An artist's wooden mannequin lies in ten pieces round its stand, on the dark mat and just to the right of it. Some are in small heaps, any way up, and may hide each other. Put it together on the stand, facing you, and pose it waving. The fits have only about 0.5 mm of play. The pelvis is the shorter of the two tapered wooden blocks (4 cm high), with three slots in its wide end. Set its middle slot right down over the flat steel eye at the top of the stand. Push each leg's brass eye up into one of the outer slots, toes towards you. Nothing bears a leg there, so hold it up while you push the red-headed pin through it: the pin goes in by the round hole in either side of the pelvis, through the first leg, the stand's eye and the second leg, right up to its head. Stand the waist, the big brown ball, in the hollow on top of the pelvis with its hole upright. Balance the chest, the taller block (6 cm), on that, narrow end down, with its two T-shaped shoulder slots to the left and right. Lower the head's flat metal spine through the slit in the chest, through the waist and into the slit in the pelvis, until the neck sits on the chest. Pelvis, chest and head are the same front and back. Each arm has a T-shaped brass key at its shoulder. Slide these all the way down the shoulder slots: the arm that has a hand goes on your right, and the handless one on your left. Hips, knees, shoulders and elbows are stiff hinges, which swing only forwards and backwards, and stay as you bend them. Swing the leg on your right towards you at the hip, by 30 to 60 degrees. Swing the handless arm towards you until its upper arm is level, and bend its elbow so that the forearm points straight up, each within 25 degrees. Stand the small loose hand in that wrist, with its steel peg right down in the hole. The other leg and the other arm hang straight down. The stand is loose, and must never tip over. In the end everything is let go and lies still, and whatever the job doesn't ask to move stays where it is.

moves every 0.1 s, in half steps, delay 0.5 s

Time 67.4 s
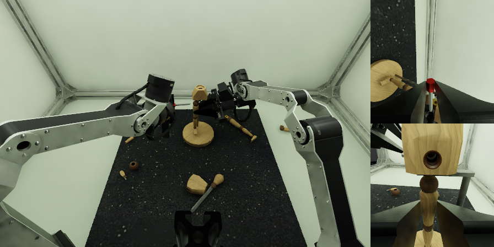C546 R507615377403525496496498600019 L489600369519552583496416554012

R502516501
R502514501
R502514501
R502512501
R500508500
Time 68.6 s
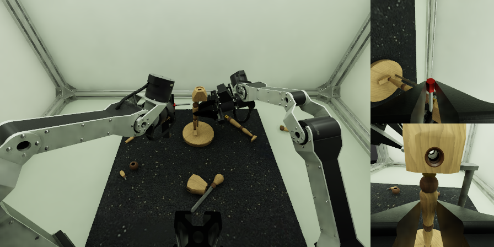C546 R507617377404526496496499600019 L489600369519552583496416554012

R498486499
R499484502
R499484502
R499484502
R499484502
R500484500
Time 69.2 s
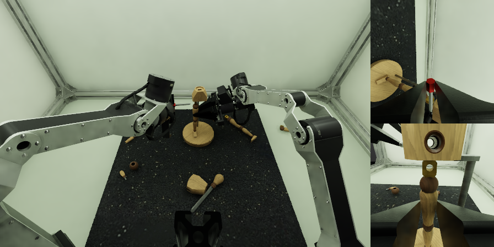C546 R507618377403525497497501600019 L489600369519552583496416554012

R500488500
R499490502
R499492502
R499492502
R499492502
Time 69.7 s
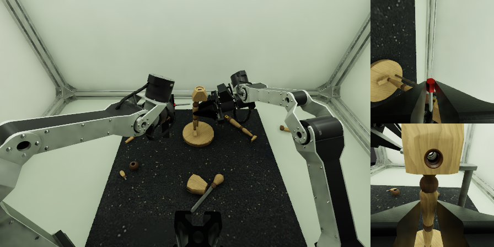C546 R507616377403525497497501600019 L489600369519552583496416554012

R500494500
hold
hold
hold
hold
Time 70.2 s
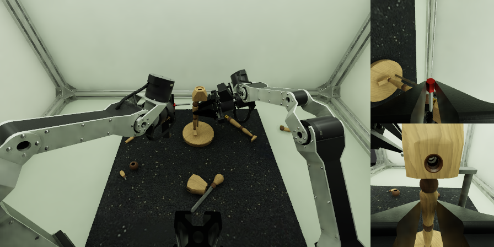C546 R507615377403525497497501600019 L489600369519552583496416554012

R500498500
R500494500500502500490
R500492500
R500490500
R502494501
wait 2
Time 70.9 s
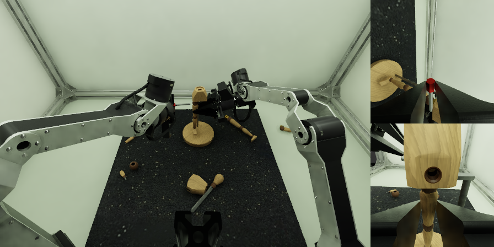C546 R507614377403525498498500600019 L489600369519552583496416554012

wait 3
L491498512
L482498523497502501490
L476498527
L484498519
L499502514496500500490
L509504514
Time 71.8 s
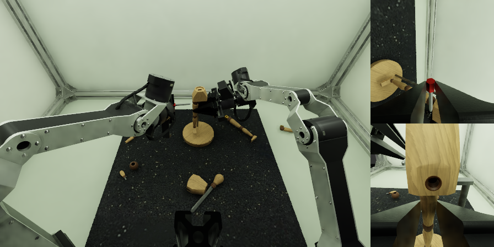C546 R507613377403525498498500600019 L489600369519552583496416554012

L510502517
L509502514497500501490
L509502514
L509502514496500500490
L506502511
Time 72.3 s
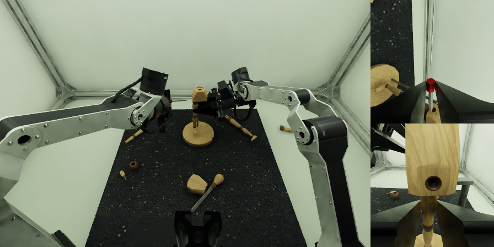C546 R507613377403525498498500600019 L487599373519553583496416555012

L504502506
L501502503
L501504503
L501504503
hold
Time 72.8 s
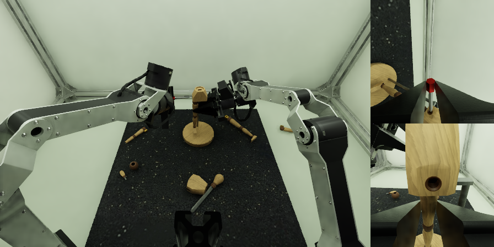C546 R507613377403525498498500600019 L489599376519555582497417556012

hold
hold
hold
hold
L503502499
